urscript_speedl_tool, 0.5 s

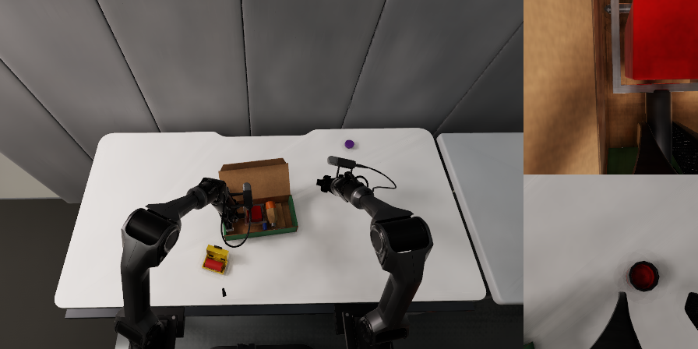R 263 949 487, 12 87 49, 97 0 -24, 57. L -85 989 391, 20 98 2, 14 0 -99, 18. Camera 1025, 1 87 49, 100 -1 0

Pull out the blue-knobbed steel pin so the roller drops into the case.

speedl(in_tool([0.000, 0.000, 0.000, 0.00, 0.00, 0.00]), a=5) # right
rq_move(107) # right
speedl(in_tool([0.001, 0.000, -0.001, 0.00, 0.01, 0.00]), a=5) # left
rq_move(171) # left
